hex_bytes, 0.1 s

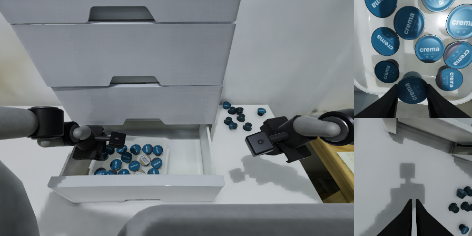R 227 394 258, -25 95 19, -29 -26 92, 4. L -251 502 321, 8 98 17, 1 17 -99, 35. Base. Camera 596, 0 72 70, 100 0 0

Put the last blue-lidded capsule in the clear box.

800800800800800800F487FC7FE84B800800800A32800800800
